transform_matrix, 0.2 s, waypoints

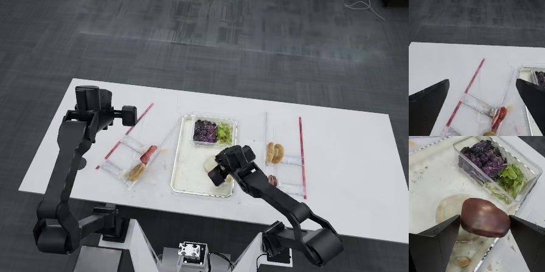R 285 -104 90, 60 30 -74, 63 -75 21, 58. L 349 294 298, 74 1 -67, 2 -100 1, 86. Camera -91 -36 999, 46 3 -89, 9 -100 2
right matrix: 0.494 0.629 0.600 0.285 0.591 -0.749 0.299 -0.104 0.638 0.207 -0.742 0.090; gripper: 0.058
left matrix: 0.669 0.016 0.743 0.349 0.018 -1.000 0.005 0.294 0.743 0.010 -0.669 0.298; gripper: 0.086

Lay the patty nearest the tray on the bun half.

right matrix: 0.492 0.605 0.626 0.282 0.476 -0.789 0.389 -0.090 0.729 0.107 -0.676 0.090; gripper: 0.056
